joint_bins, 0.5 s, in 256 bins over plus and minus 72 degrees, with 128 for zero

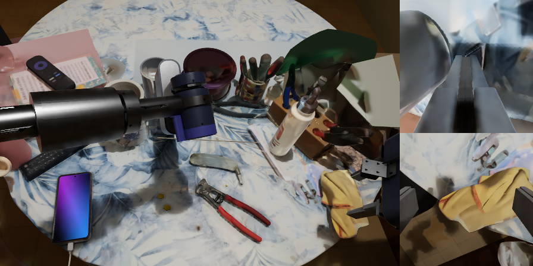R joints 114 -99 -85 -110 -3 128 -51, 351 -201 150, 7 12 -99, 89 -45 0, 72. L joints 31 82 -3 -56 -33 71 4, 659 169 22, 48 17 -86, -86 -10 -50, 0. Camera 212 146 618, 51 -11 -85, -8 -99 8

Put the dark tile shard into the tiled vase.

128 128 128 128 128 128 128 202 128 128 128 129 128 127 128 0
